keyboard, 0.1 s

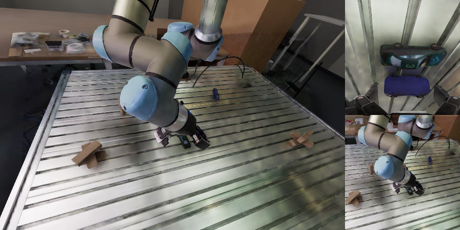R 149 390 298, 63 72 30, -42 0 91, 88. Camera 415, 9 72 69, 99 -12 0

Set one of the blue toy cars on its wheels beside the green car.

> d4 r4 w1 k4 j8
